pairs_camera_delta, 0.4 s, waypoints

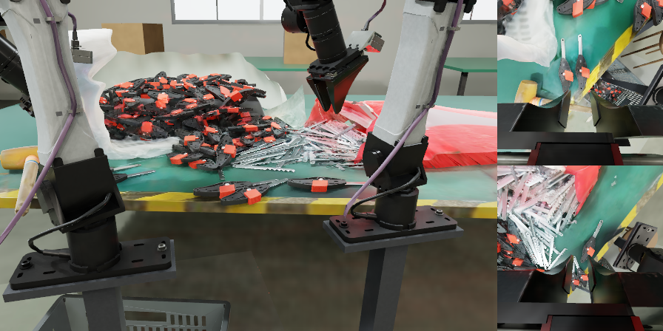R 176 -127 762, 40 76 50, 48 30 -83, 30. L -354 -69 710, 54 56 63, 59 27 -76, 41. Camera 316, 0 -93 -36

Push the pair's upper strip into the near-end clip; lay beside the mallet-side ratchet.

R: grip=+1 | L: position x=+6 y=-8 z=-4 rotation rx=-0.2 ry=+0.4 rz=+0.2 grip=+1
